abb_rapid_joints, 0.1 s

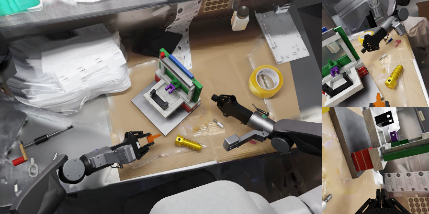R joints 9 75 -68 -100 -19 -7 -38, 389 -231 67, 82 53 -21, 34 -17 92, 0. L joints -46 63 87 -107 -27 -11 -24, 323 27 92, 15 -87 -47, -95 0 -30, 23. Camera 108 61 1099, 29 -10 -95, -34 -94 0
T_ROB_R: MoveAbsJ [9.1,75.0,-68.4,-100.3,-18.8,-7.1,-38.2], vmax, fine, tool0;
T_ROB_R: g_MoveTo 0.0;
T_ROB_L: MoveAbsJ [-46.0,62.6,87.4,-107.4,-26.5,-11.0,-23.6], vmax, fine, tool0;
T_ROB_L: g_MoveTo 23.3;

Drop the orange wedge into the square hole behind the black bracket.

T_ROB_L: MoveAbsJ [-54.7,58.0,86.7,-106.4,-16.0,-7.3,-33.2], vmax, fine, tool0;
T_ROB_L: g_MoveTo 0.0;
